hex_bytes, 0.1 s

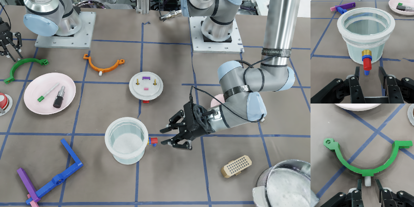R -567 781 670, 28 91 -31, -74 0 -67, 28. L 70 716 285, -78 62 -8, -9 1 100, 38. Camera 801, 5 86 50, 100 -5 0

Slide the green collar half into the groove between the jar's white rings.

800800800801808801B73800800800800800800927
